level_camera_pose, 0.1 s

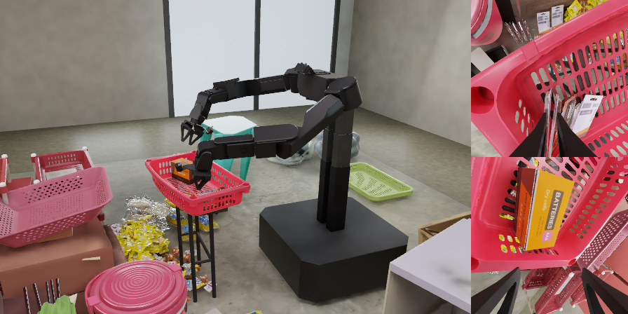R -233 628 1941, -41 85 -34, -41 -50 -76, 69. L -148 695 1557, -20 96 21, -17 -24 96, 11. Camera 797, 0 34 94, 100 0 0
R442657735459585466459450424069 L463674639480596521483476596011

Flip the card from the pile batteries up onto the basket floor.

R442657735459585466459450424070 L463675639480596520484476596012
